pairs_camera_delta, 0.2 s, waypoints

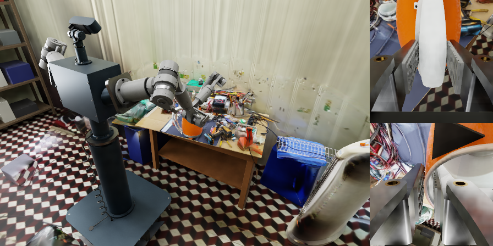R 69 -123 1490, -30 48 82, -32 76 -57, 8. L -71 -86 1413, 74 43 52, 28 51 -81, 27. Camera 910, 0 -84 -54

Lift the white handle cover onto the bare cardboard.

R: position x=+7 y=+1 z=-1 rotation rx=+0.0 ry=+0.6 rz=-0.6 grip=-8 | L: position x=-10 y=-5 z=-4 rotation rx=+0.2 ry=-0.2 rz=-0.2 grip=-8
